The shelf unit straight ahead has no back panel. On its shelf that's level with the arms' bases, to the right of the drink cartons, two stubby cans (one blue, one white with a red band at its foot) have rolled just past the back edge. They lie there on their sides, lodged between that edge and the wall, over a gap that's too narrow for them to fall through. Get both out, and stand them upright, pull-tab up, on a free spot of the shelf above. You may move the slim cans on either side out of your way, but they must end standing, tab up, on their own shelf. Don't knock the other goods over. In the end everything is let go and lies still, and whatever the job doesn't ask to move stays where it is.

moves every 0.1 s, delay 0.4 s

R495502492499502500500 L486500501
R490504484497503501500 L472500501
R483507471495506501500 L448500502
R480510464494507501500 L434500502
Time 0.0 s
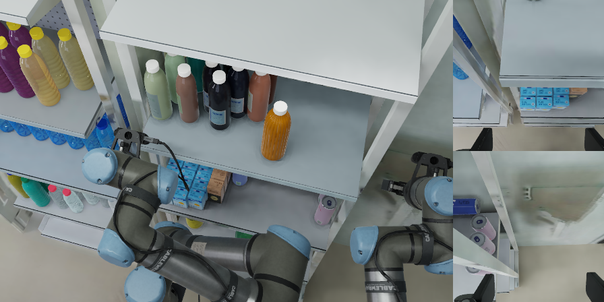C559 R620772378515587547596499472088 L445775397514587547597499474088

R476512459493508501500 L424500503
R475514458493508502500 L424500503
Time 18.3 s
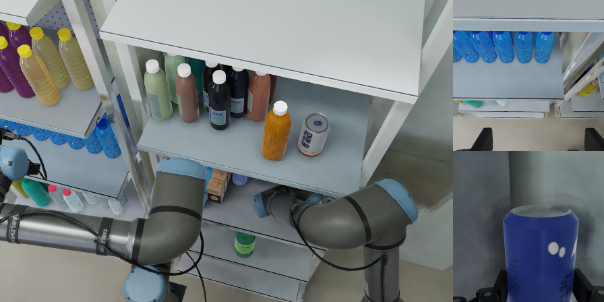C559 R575861460530578554521439577064 L362774401514587547597499474088

R462476439509470499490
R464474439509470500490
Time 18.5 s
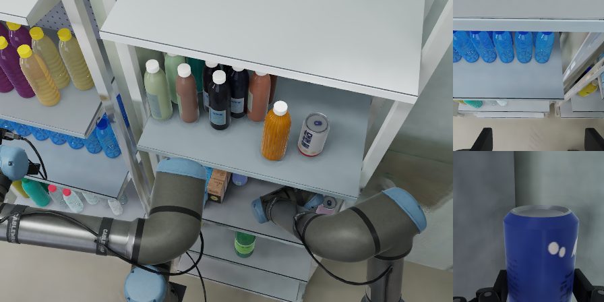C559 R569855452526576559515436575064 L362774401514587547597499474088

R468469441507469500490
R470468443506469500490
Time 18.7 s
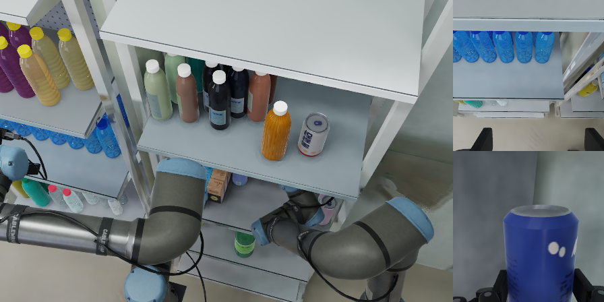C559 R562850441517572567502432573064 L362774401514587547597499474088

R473463446505469501490
R475462447505469501490
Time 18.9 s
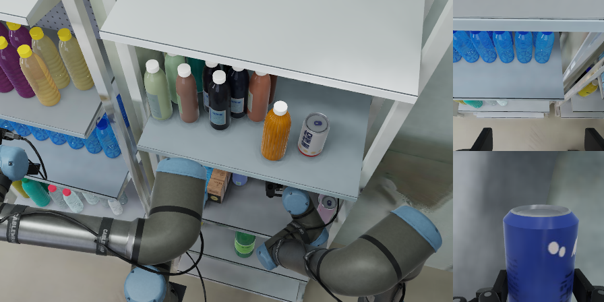C559 R555846430503568573488428568064 L362774401514587547597499474088

R478460448506468501490
R479460447507468501490
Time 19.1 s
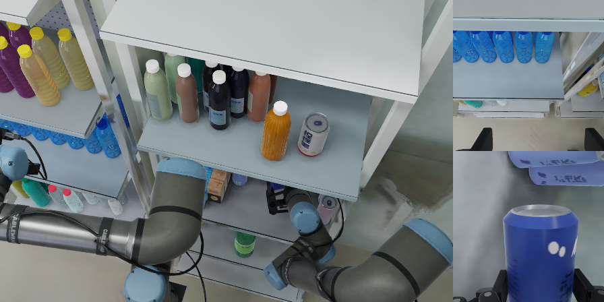C559 R550840419488565575475425562064 L362774401514587547597499474088

R481459447508469501490
R482458446508470502490
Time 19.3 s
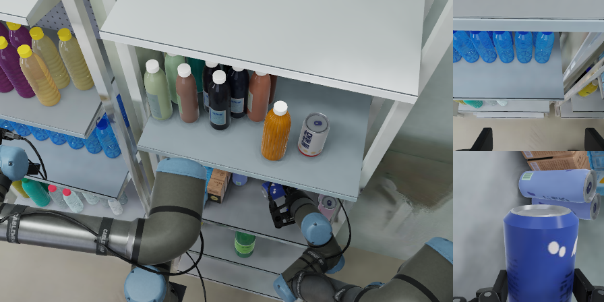C559 R545833409473563573464423553064 L362774401514587547597499474088

R484456446509470502490
R486454445511470502490
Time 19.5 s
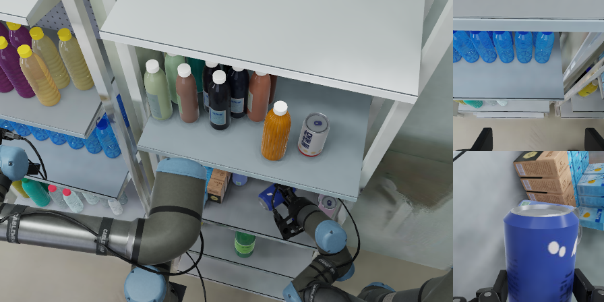C559 R541826400458560568455421542064 L362774401514587547597499474088

R489449446513471501490
R491446447515472502490
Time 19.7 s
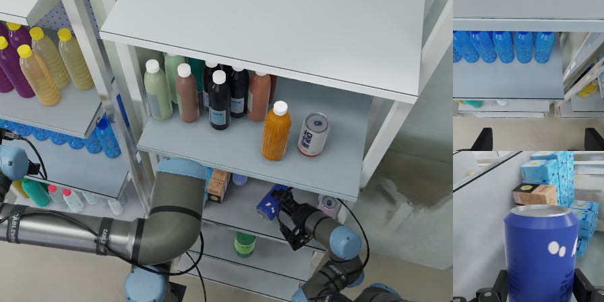C559 R537818390445556562449419528064 L362774401514587547597499474088

R496440452517474502490
R499437455519475502490
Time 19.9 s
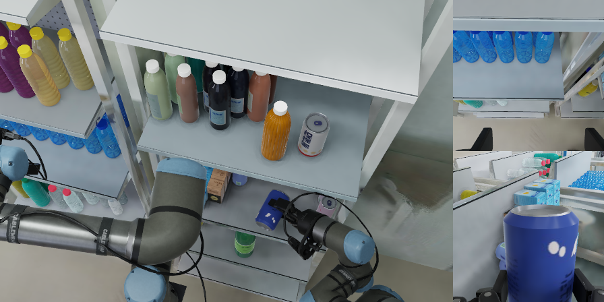C559 R535811380433552553446417513064 L362774401514587547597499474088

R505430468522481500490
R509426479525485499490
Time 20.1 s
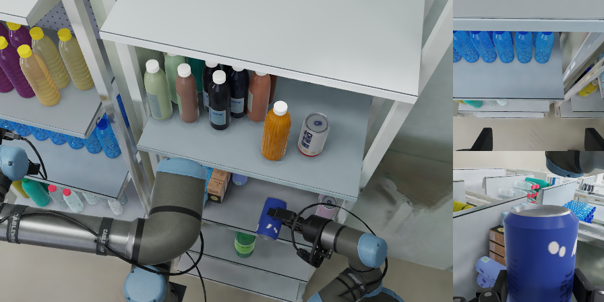C559 R533801370424547545446416496064 L362774401514587547597499474088

R518425498528493498490
R523426508529498497490
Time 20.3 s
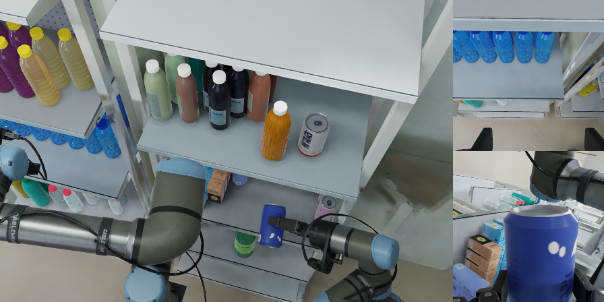C559 R532790361417541537449417477064 L362774401514587547597499474088

R529434522529506496490
R531440528529509496490
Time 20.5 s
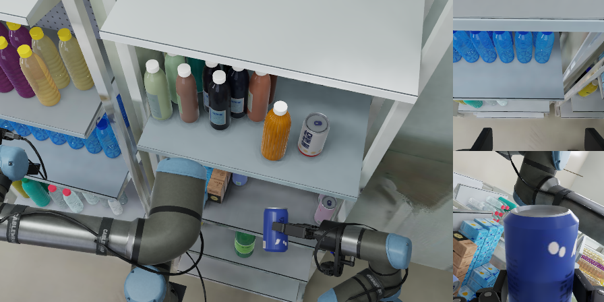C559 R534777357413536534452422460064 L362774401514587547597499474088

R535452534528513495490
R536458533528514495490
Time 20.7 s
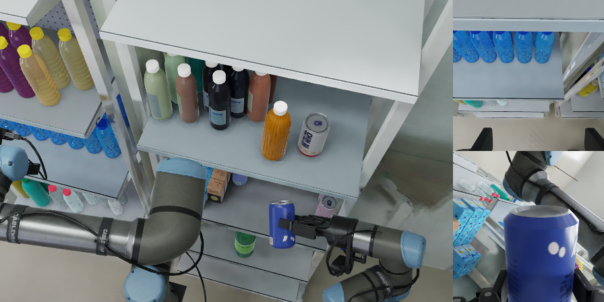C559 R538763358413531538452432445064 L362774401514587547597499474088

R537469533527516494490
R537475533526517494490
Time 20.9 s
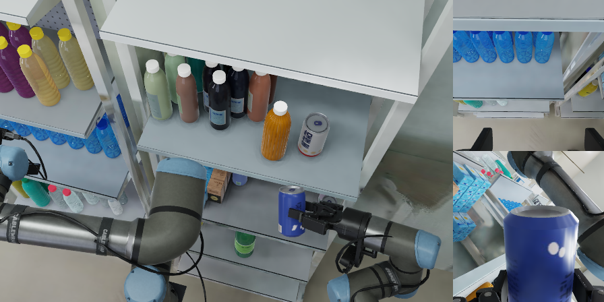C559 R543752363416525548447444437064 L362774401514587547597499474088

R537486531525519494490
R537494529524520494490
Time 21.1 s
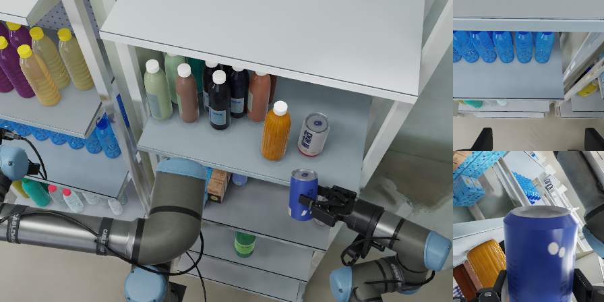C559 R550744369422518559439458433064 L362774401514587547597499474088

R534506526523520494490
R531512525521519495490
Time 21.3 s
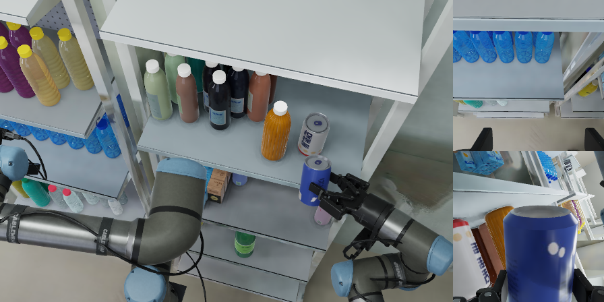C559 R557739375429510570431472433064 L362774401514587547597499474088

R520520519514514497490
R513523515508509498490
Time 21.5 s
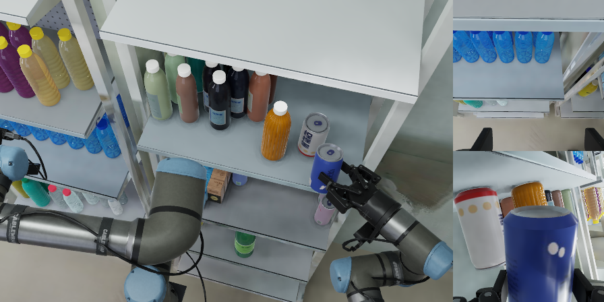C559 R564737380439501579422484439064 L362774401514587547597499474088

R504522508503503499490
R502521505
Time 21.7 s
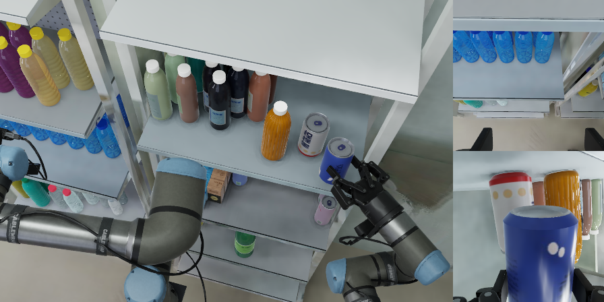C559 R569739384449491585415495448064 L362774401514587547597499474088

R500514502
R500511501
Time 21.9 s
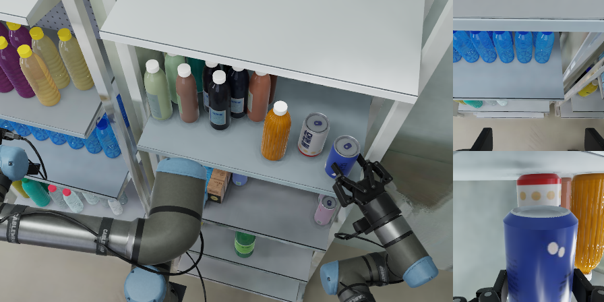C559 R572743387454487588411499454064 L362774401514587547597499474088

R500505501
R500504500
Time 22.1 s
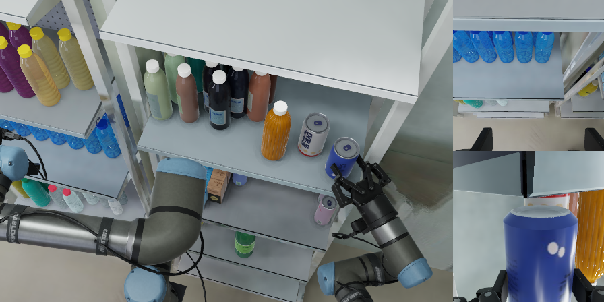C559 R573747388455486588411500455064 L362774401514587547597499474088

hold
hold
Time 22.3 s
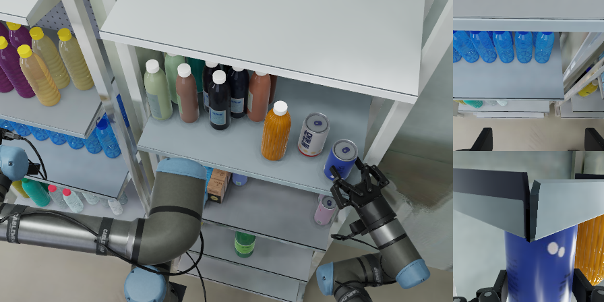C559 R573749389455486588411500455064 L362774401514587547597499474088

hold
hold
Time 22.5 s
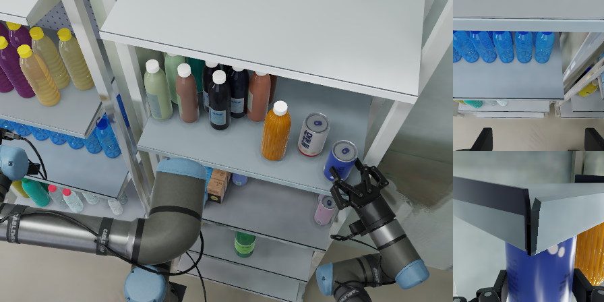C559 R573750389455486588411500455064 L362774401514587547597499474088

R500500500499500500521
R500500500499500500521
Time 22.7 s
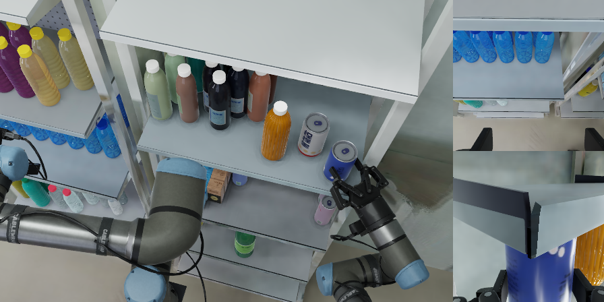C559 R573750389455486588411500455064 L362774401514587547597499474088

R501501499499500500521
R501500499500500500515
R504499492
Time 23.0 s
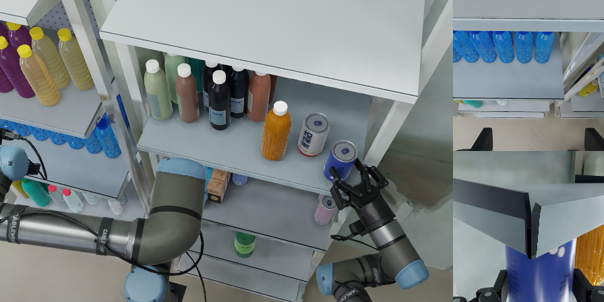C559 R573750389455486588411500455064 L362774401514587547597499474088

R507498485
R513496475498500499500
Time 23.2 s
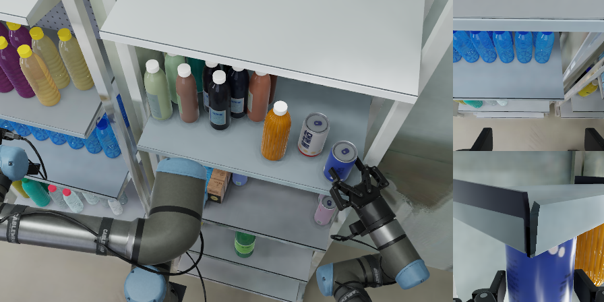C559 R573750388455486588411500455083 L362774401514587547597499474088

R515496471496500498500
R515495473495500498500
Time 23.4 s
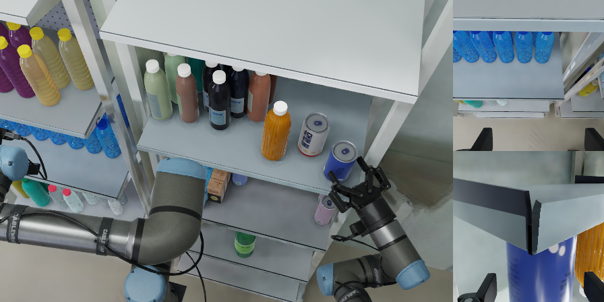C559 R573750388455486588411500455084 L362774401514587547597499474088

R512495477495500498500
R507497486496500498500
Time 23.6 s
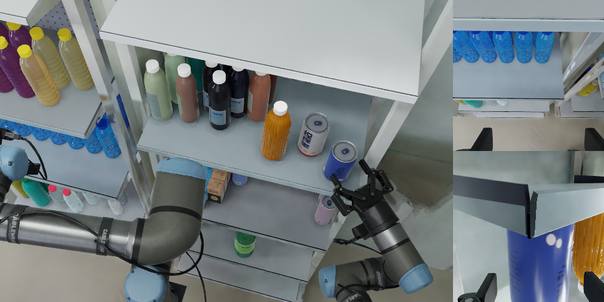C559 R575749384455487588411500454084 L362774401514587547597499474088

R504498491497500498500
R501499497
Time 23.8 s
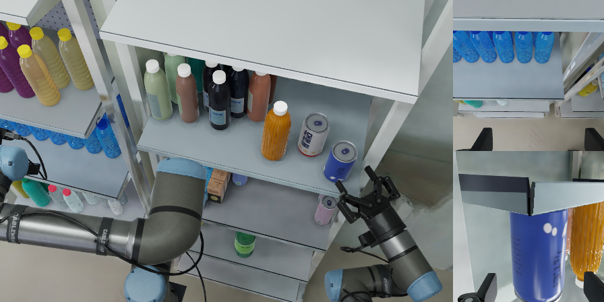C559 R578749378455491589411500455084 L362774401514587547597499474088

R501499498
hold
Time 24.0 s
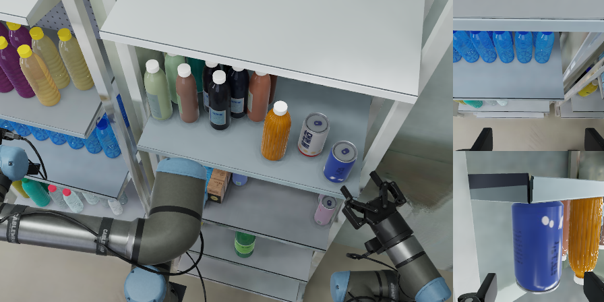C559 R580748375455494589411500455084 L362774401514587547597499474088

hold
hold
